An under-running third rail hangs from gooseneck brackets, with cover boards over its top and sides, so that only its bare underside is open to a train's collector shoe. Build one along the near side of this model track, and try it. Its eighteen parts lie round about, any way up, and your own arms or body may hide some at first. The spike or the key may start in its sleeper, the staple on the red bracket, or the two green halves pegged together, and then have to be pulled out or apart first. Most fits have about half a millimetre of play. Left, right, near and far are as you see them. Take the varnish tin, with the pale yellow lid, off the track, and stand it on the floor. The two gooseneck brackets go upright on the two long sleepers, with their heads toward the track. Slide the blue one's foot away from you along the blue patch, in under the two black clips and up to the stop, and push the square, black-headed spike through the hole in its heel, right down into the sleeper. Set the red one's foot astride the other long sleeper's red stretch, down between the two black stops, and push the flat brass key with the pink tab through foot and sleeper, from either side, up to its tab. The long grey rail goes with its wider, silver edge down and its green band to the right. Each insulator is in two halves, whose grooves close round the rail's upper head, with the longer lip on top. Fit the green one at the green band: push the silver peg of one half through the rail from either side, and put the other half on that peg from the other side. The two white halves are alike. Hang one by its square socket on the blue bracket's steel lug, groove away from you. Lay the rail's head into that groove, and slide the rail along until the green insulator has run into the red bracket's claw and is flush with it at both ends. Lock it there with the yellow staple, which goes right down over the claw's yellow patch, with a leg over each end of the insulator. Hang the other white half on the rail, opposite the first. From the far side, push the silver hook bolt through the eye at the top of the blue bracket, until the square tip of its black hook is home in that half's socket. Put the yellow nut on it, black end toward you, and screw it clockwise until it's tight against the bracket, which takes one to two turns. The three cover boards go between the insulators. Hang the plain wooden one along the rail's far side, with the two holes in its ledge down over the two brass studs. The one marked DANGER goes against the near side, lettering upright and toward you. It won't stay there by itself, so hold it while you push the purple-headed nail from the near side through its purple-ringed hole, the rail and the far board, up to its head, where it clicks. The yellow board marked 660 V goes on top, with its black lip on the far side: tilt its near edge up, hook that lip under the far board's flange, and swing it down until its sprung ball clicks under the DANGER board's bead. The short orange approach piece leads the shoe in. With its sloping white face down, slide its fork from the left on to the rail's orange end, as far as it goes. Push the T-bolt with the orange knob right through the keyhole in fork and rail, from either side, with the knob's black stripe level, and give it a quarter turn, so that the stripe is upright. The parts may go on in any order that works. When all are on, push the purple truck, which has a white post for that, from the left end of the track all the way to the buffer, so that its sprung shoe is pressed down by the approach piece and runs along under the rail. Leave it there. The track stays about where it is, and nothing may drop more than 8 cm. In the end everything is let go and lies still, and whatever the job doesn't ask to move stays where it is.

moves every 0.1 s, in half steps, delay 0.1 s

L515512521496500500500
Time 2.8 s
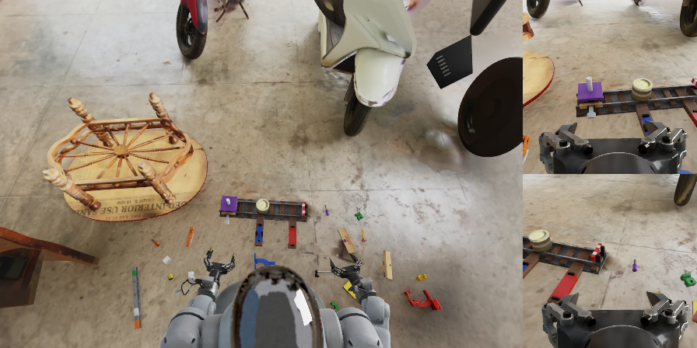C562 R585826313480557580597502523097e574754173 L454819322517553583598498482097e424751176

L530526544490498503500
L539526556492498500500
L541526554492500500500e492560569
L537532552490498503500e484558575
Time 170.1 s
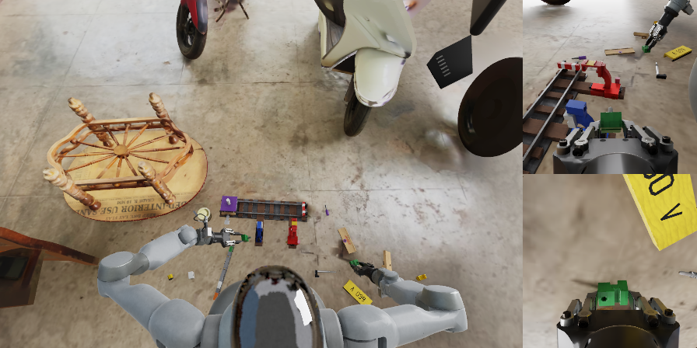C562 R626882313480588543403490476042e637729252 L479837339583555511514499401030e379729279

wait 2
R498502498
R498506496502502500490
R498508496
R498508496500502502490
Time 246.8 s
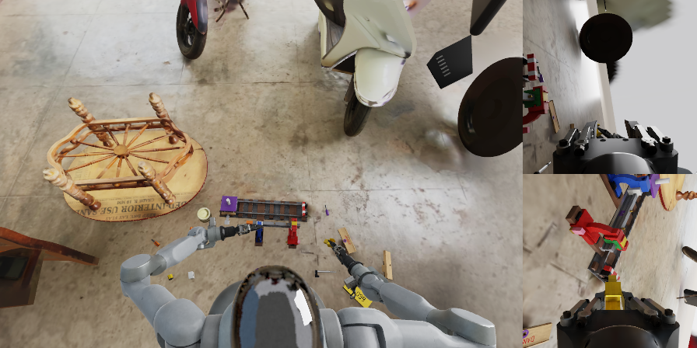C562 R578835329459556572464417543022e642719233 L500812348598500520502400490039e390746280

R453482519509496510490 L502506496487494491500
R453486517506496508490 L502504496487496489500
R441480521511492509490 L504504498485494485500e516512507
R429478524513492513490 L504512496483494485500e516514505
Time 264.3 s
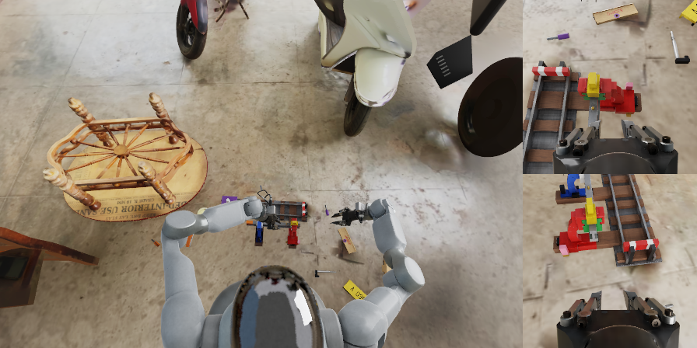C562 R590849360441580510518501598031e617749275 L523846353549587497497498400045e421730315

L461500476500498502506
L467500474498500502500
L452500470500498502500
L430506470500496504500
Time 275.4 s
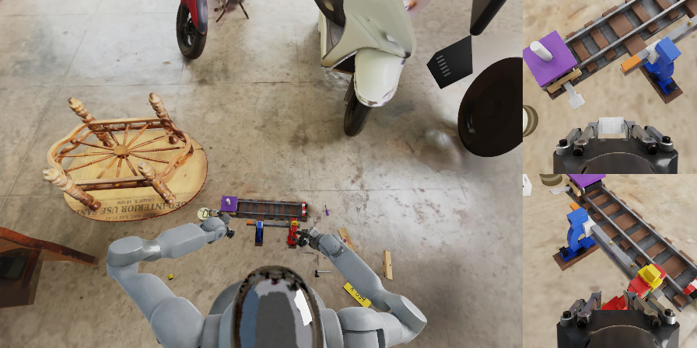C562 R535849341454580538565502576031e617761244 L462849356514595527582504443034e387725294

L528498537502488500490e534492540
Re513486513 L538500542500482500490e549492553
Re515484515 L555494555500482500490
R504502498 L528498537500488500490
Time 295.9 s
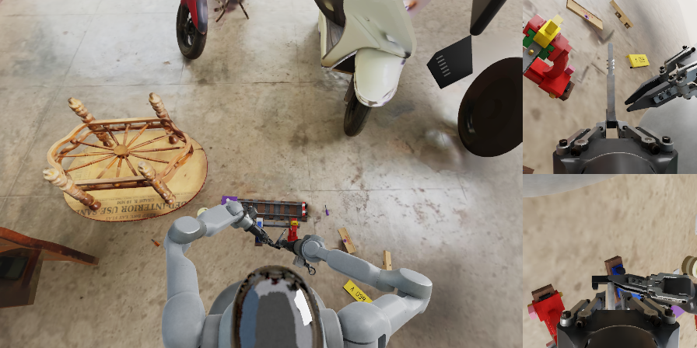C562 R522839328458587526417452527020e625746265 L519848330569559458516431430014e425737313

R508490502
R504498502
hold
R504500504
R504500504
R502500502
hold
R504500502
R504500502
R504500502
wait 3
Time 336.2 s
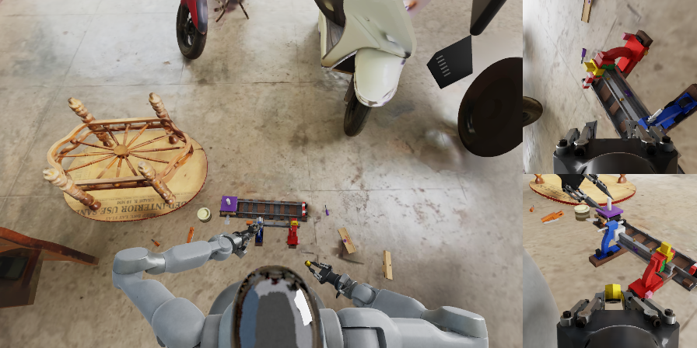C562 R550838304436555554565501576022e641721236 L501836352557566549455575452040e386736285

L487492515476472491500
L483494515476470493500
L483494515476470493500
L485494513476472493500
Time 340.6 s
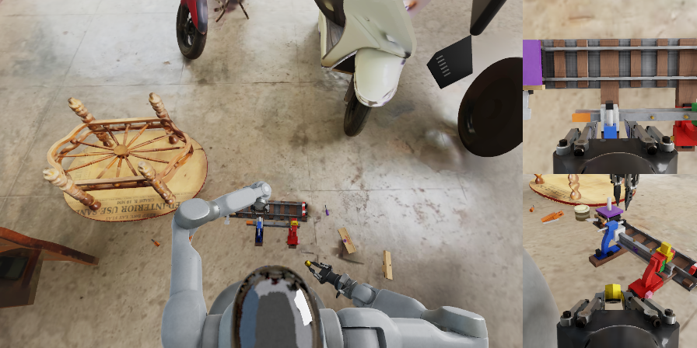C562 R550838304436555554565501576022e641721236 L496847373500600502600500493032e436721323

L495536518e515550485
L500530508
L502524506
L502520502
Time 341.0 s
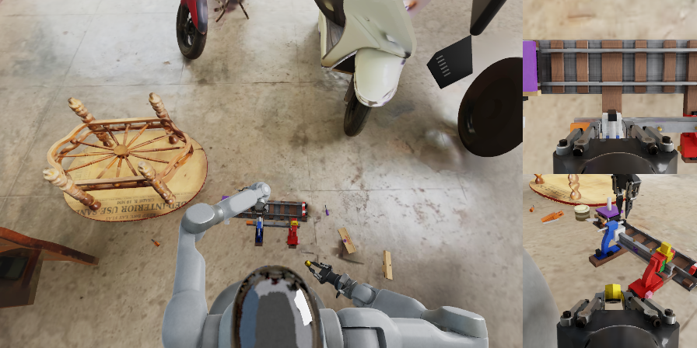C562 R550838304436555554565501576022e641721236 L496853375500600502600500494030e440728321

L500516502
L500514502e508520492
L500514500e508522492
L502514498498498498500
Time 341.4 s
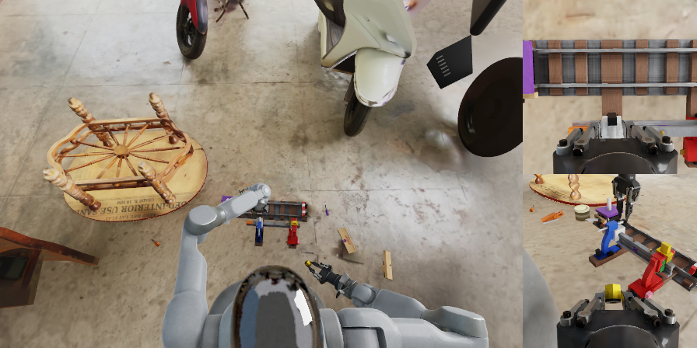C562 R550838304436555554565501576022e641721236 L495856375500600502600501494030e441730320

L502510502
L502508502
L502504500500500500470
L502500500498500500470
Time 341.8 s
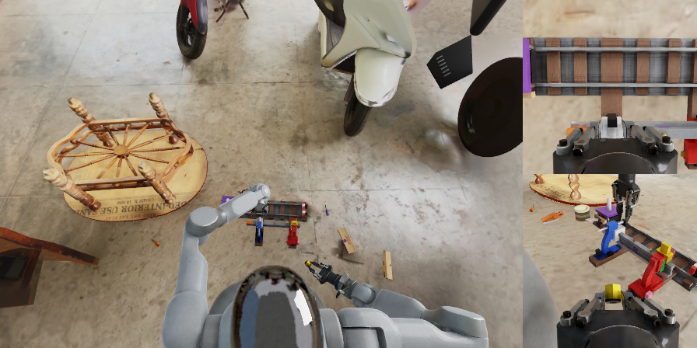C562 R550838304436555554565501576022e641721236 L495858375500600502600500495019e442732319

L502500500500500500482
L500500502500500500487
L500500500500502500487
L500500500500500500487
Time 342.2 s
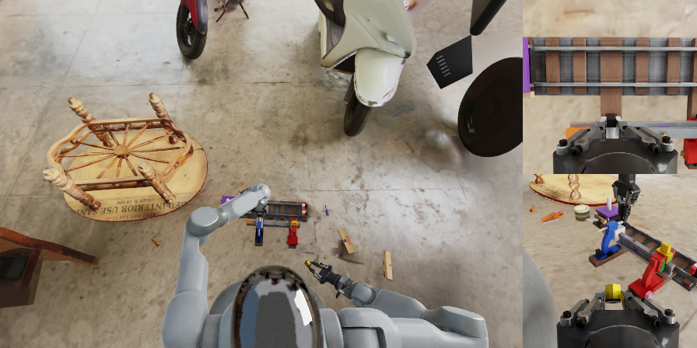C562 R550838304436555554565501576022e641722236 L495858375500600502600500494014e442732319

hold
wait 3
R473504513496512494490
R447508529491524490490
R437494523496518498490
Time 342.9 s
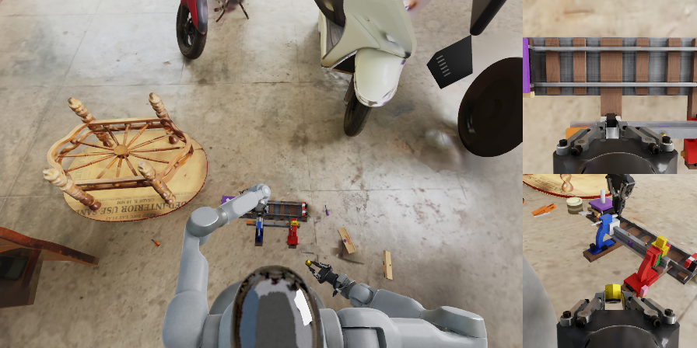C562 R547841306444561557572500570022e640725236 L495858375500600502600500495014e442732319

R437494525496518498490
R442504531492524492490
R437494527496518498490
R437494527496518498490
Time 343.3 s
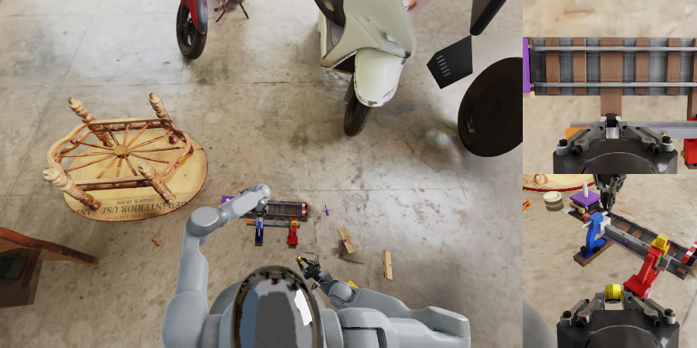C562 R535841311455565561580500560022e635737236 L495858375500600502600500495014e442732319

R442504533492526492490
R437494527496520498490e451578491
R435494527496518500490e439584489
R442506531492526492490
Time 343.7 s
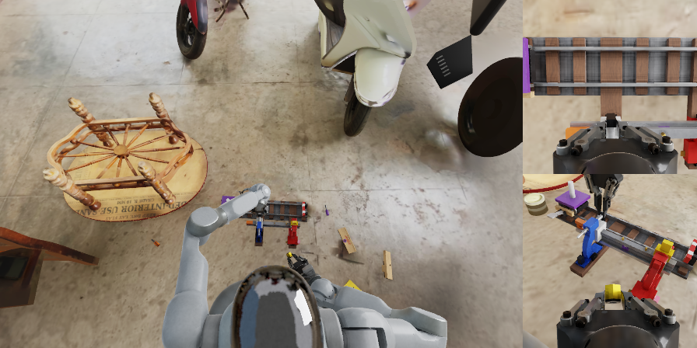C562 R527843317469571563588497547022e625752235 L495858375500600502600500495014e442732319

R441500529494520498490
R435500527494518500490
R446510533491526490490
R441502527496520496490
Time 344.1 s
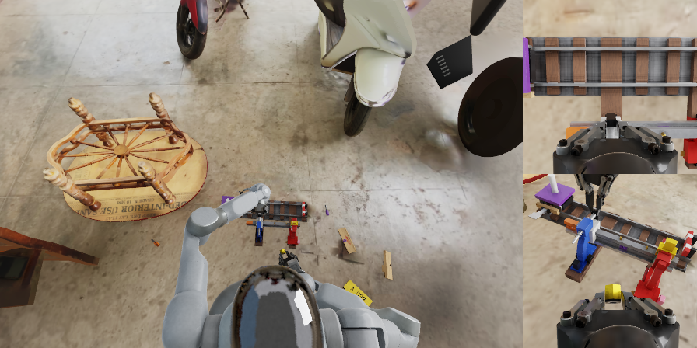C562 R517844323484576563595494531022e610767237 L495858375500600502600500495014e442732319

R437506527494520498490e412556535
R448520531492526492490e396554546
R441510527494518496490
R439518517492518496490
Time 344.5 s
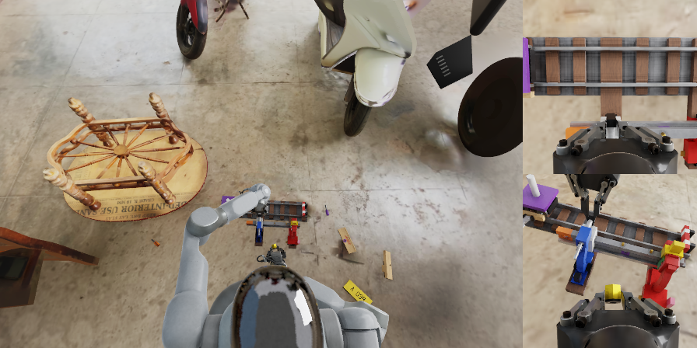C562 R506846329495579561598492517022e590778243 L495858375500600502600500495014e442732319

R443526527491524490490
R443520525492520494490e406522549
R447518521494516496490e425510554
R463518524496516494490
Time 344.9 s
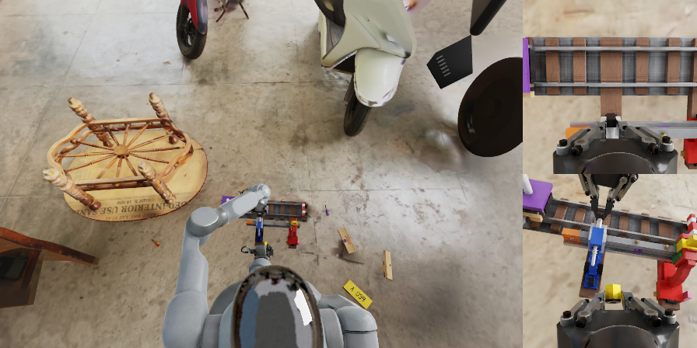C562 R497850335509582557599487503022e571783249 L495858375500600502600500495014e442732319

R459520512494514496490
R467514514496514496490
R477512511496510496490e464494538
R487510511498506498490e484492541
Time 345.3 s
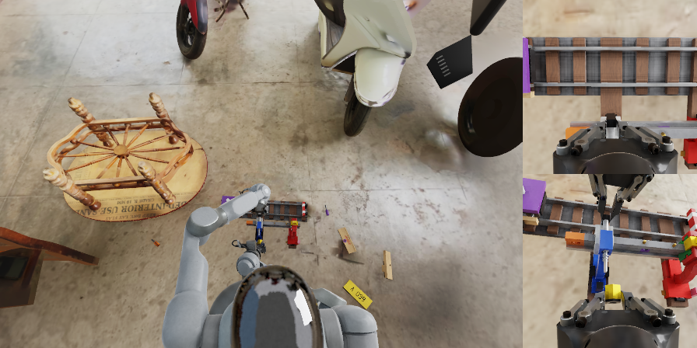C562 R490854337515584552599485495022e561784254 L495858375500600502600500495014e442732319

R497508516
R497512510
R495510510498502500490
R495508510e493492528
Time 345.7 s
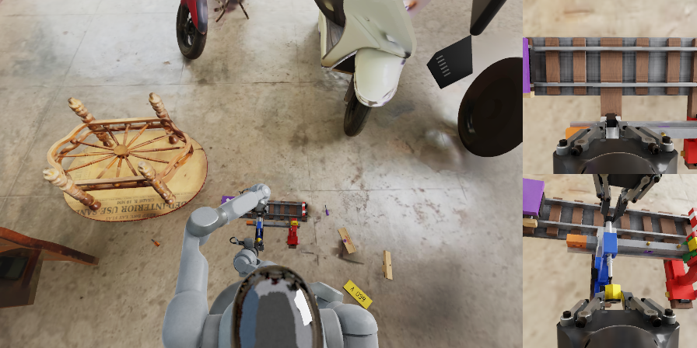C562 R490855340517583552599484494022e559783260 L495858375500600502600500495014e442732319

R497508512498504498490e496490532
R501506512
R498504504
hold
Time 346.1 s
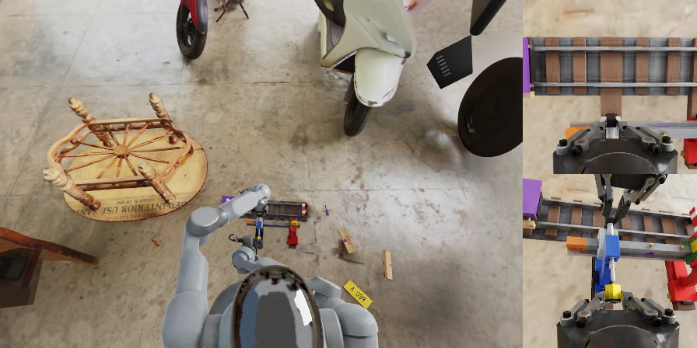C562 R489856342518584551598483493022e558782264 L495858375500600502600500495014e442732319

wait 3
R502500502
R504498504498498500490
R504496506496498500490
R506494508496498500490e515490527
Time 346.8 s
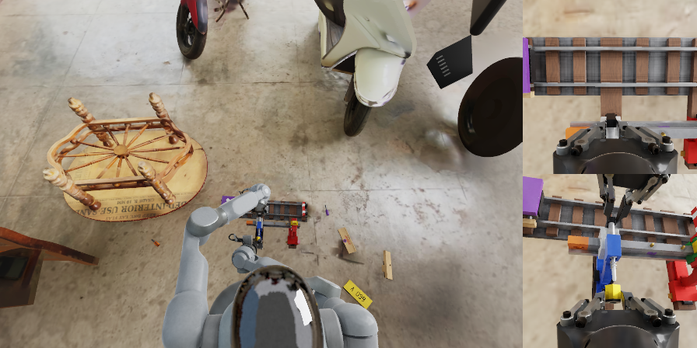C562 R489856342518585550598483494022e558781265 L495858375500600502600500495014e442732319

R504496508e516490531
R507496512
R502502504
R502502506
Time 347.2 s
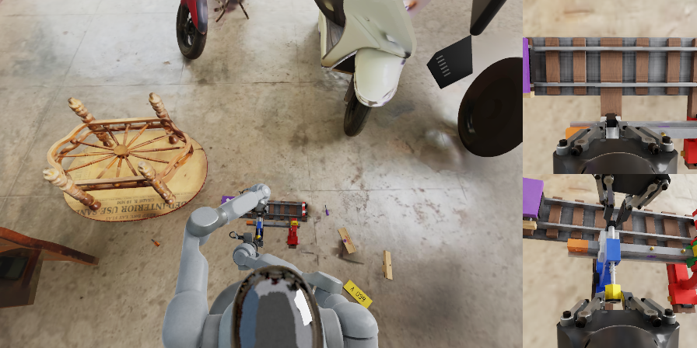C562 R490855344517585550598483494022e560780269 L495858375500600502600500495014e442732319

R503502510e507492522
R501500514e507488528
R505500514
R505502512
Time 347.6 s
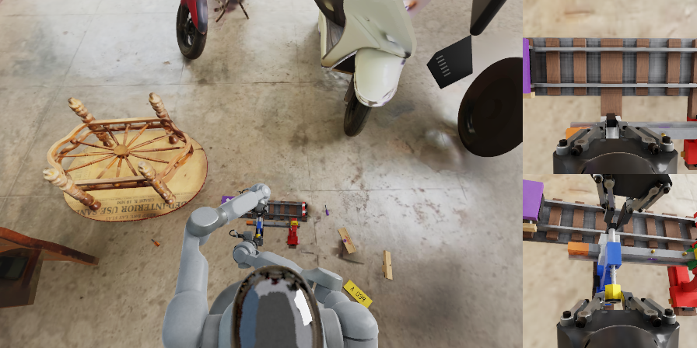C562 R489856345517585549598483495022e560779272 L495858376500600502600500495014e442732319

R505500516
R503500512
R503502510e507490520
R502502508e507490524
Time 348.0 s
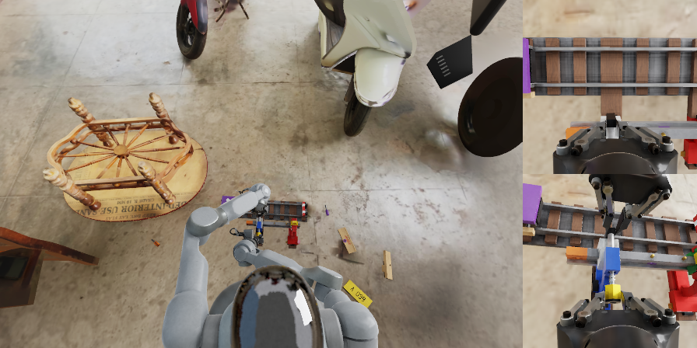C562 R490856348517585549598484494022e560778274 L495858376500600502600500495014e442732319

R504502508
R502502506
R502502506
R502502506
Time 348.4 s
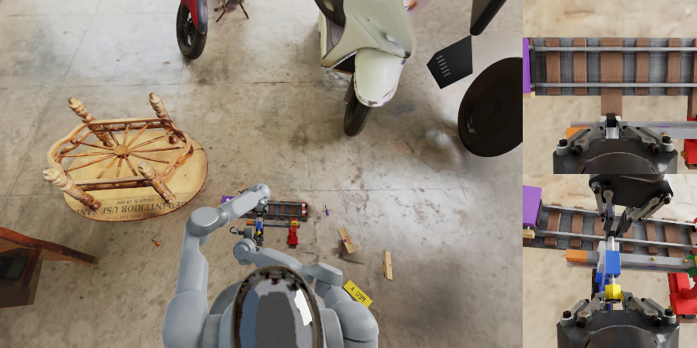C562 R490856349517585550598483495022e561776277 L495858376500600502600500495014e442732319

R502502506
R502502506e505490518
R502502506e507488522
R502502508
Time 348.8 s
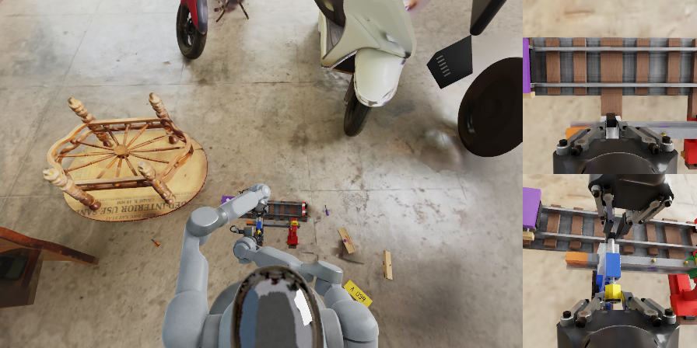C562 R490856350517585549598483494022e561775278 L495858376500600502600500495014e442732319

R500500500
hold
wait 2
R500500502503502516490
R500502502506502532490
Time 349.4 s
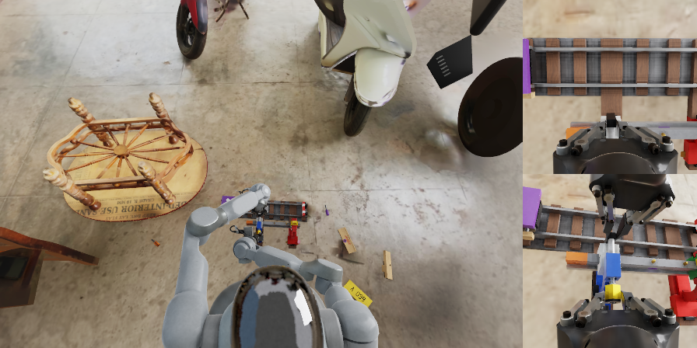C562 R490856350514585550599487494022e565775278 L495858376500600502600500495014e442732319

R502502502506502540490
R502502502506502540490
R502502502504502542490
R502502502504500542490
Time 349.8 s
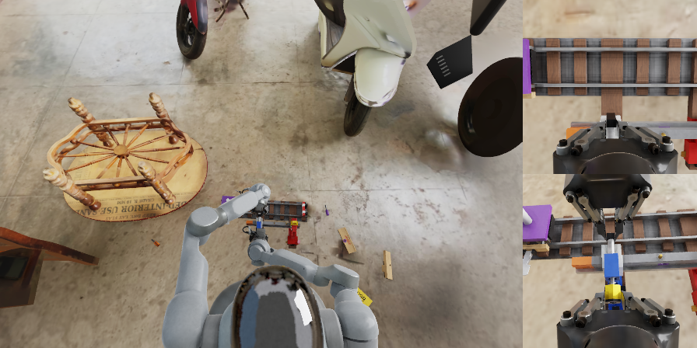C562 R489855350491584554598516493022e579775272 L495858376500600502600500495014e442732319

R502502502504500540490
R502502502502500540490
R502502502502500540490
R502502502502500540490
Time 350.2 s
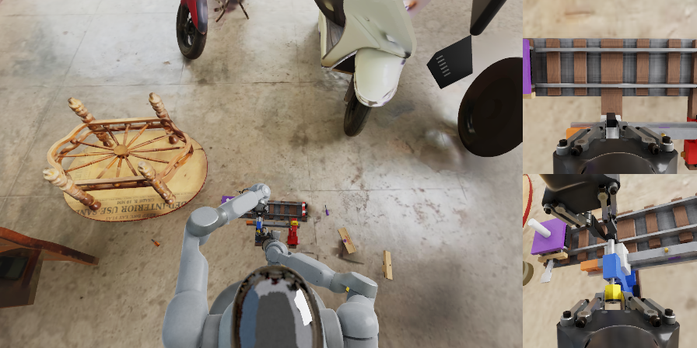C562 R490853351467576555590544494022e592774264 L495858376500600502600500495014e442732319

R502502502502502540490
R502502502502502540490e524500459
R500502502502500540490e516502461
R500504502502500540490
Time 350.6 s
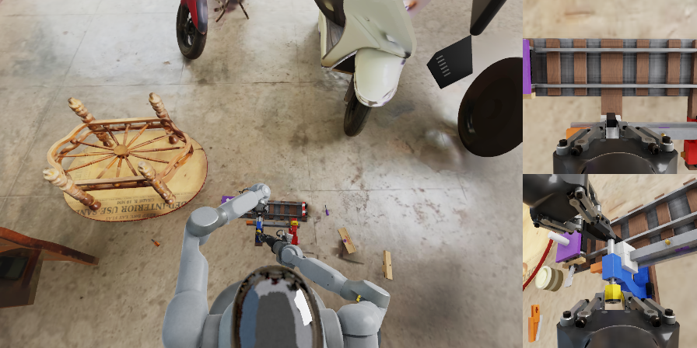C562 R490853350446562557573568495022e598773257 L495858376500600502600500495014e442732319

R502502504502502538490
R500502504502502538490
R500504502502500538490
R500504504502500538490
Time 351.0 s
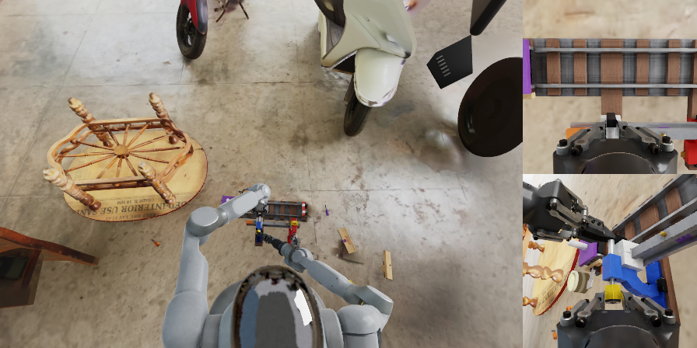C562 R491852350430542558550586497022e598774253 L495858376500600502600500495014e442732319

R500504504502502538490
R500504504500502540490
R500504504500502540490
R500504506502502538490e431524518
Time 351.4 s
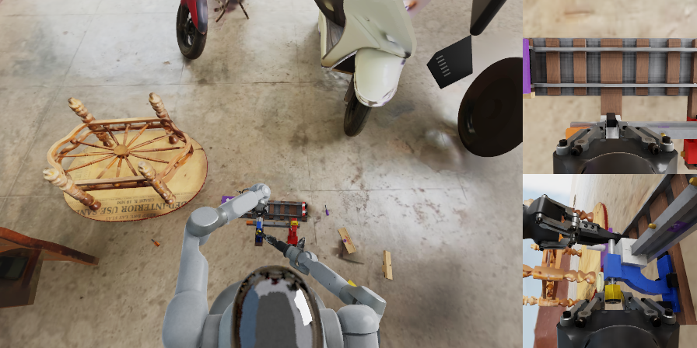C562 R492851350421520558523597499022e590777255 L495858376500600502600500495014e442732319

R498504506502502538490
R498504508502502538490
R496506506501500522490
R496508506
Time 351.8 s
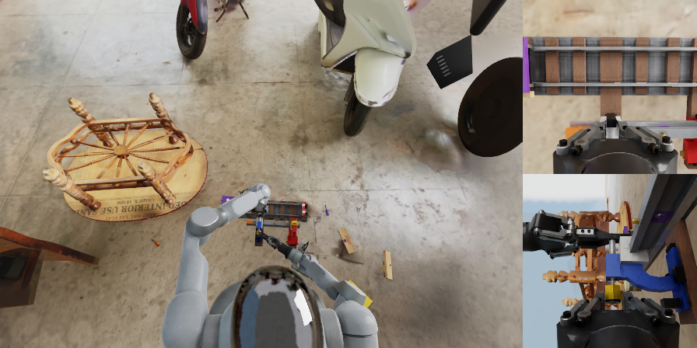C562 R493851350419499558499600501022e578780260 L495858376500600502600500495014e442732319

R498504506
R498502504
R498502504
R498504504
R498504504
R498502504
R498502504498502498527
R498502504498502498527
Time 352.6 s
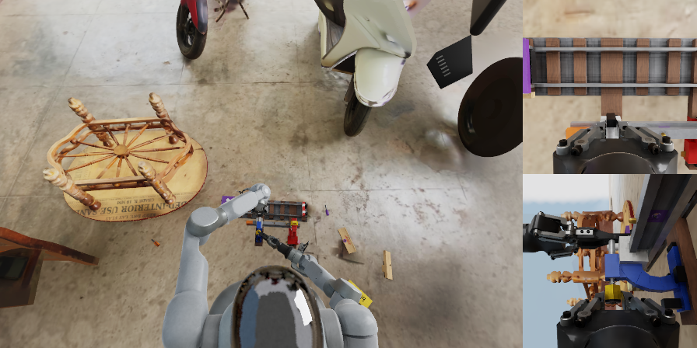C562 R493852350419499558499600500024e575780262 L495858376500600502600500495014e442732319

R498500504500500500523
R502500502500500500507
hold
hold
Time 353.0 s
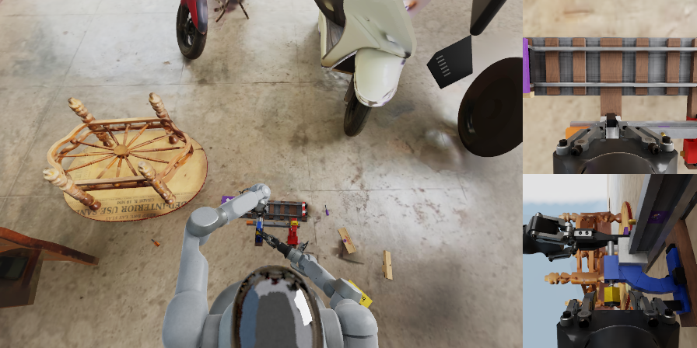C562 R493851351419499559499600500047e576780261 L496858375500600502600500495014e442732319

hold
hold
R502502498499500484500
R502502496498500468500
R504486498500498464500
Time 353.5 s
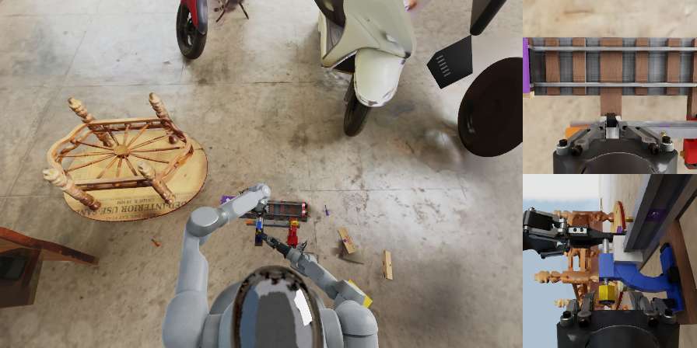C562 R492854350420511558512599498047e582779258 L496858375500600502600500495014e442732319

R502480500500498464500
R500482498500498464500
R498486496500498464500
R496486496500498464500
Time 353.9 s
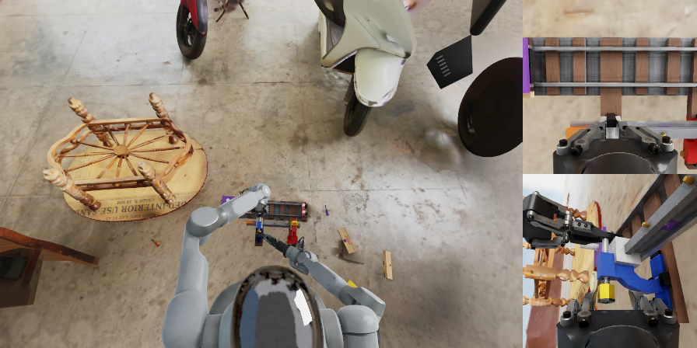C562 R492854350426535558540591496047e594776252 L496858375500600502600500495014e442732319

R494486494498498464500e519494485
R494488494498498462500e507498490
R494486498500500464500
R492486502500500464500
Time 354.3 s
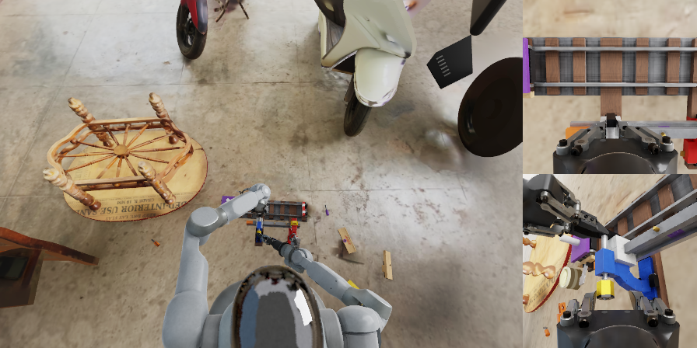C562 R492855349439556556565576495047e597775251 L496858375500600502600500495014e442732319

R492488500500498464500
R488488501500498464500
R486492499498498464500
R484490499498498464500
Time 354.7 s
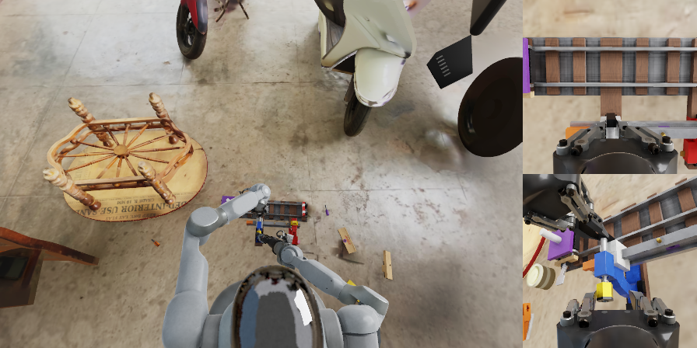C562 R492855349458572555584554493047e594775255 L496858375500600502600500495014e442732319

R486490499498498464500
R484492499498498464500e439518525
R484494499498498464500e433518526
R482494499498498464500
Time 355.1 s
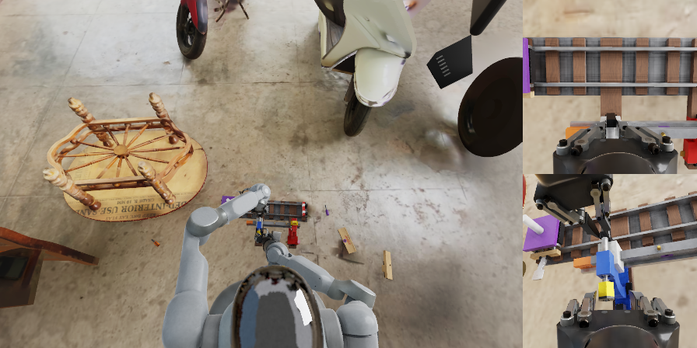C562 R492855349480582554596528493047e583778261 L496858375500600502600500495014e442732319

R486496503498498462500
R486498501496498462500
R488498499496498462500
R488498501498500464500
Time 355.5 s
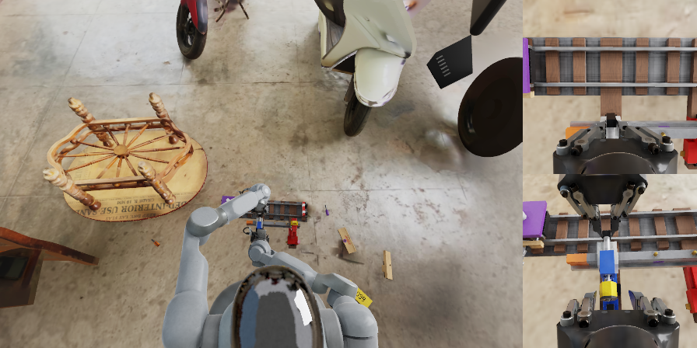C562 R492856349505585552600499493047e569779267 L496858375500600502600500495014e442732319

R488500499498500462500
R488500499499498478460
R486500501500498494460e485494517
R502502502500500498464e503494512
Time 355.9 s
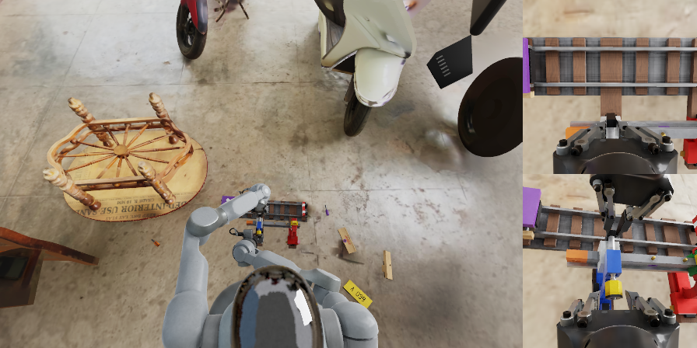C562 R490856349519584551598482493025e558779271 L495858375500600502600500495014e442732319

R500502502500500500476
R500502502500500500476
R500502502500500500476
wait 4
R500502502501500518490
R498502502502500534490
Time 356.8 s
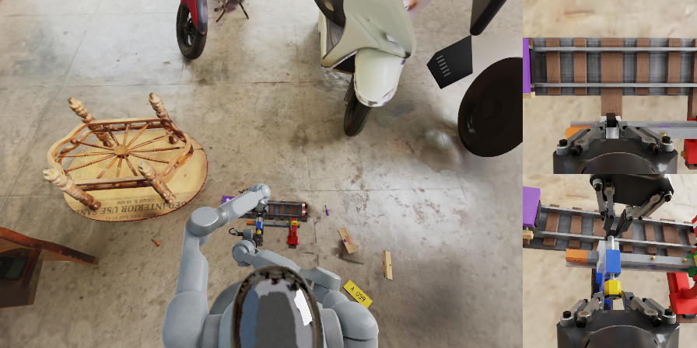C562 R490856349515584551599486493025e562779271 L495858376500600502600500495014e442732319

R500500502502500542490
R502500502502500540490
R502500502502500540490
R502500502502500540490
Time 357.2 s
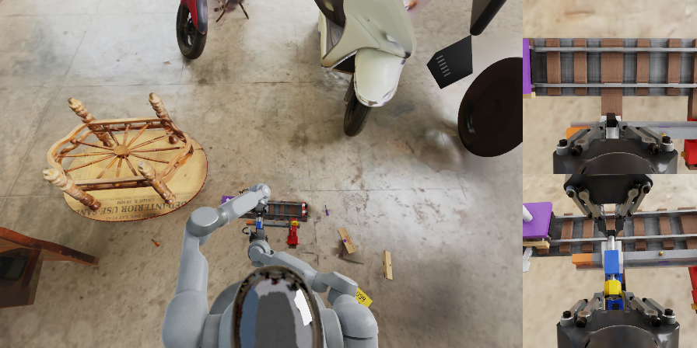C562 R489855349491584553599515493025e576778266 L495858376500600502600500495014e442732319

R502500502504500540490
R502500502504500540490
R502500502502500540490
R502500502502502540490
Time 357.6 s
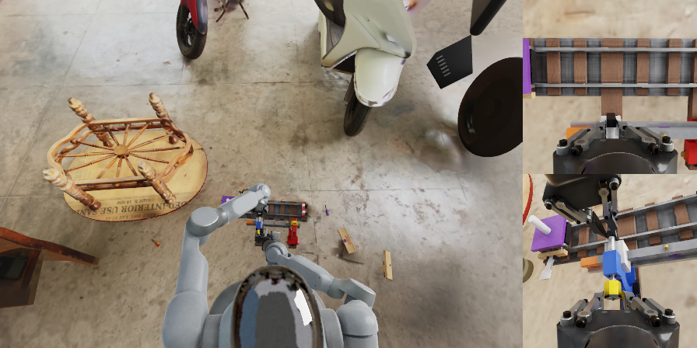C562 R489854349466577555590543494025e589777259 L495858376500600502600500495014e442732319

R502500502502502540490
R502500502502500540490
R502500502502500538490
R502502502502502538490
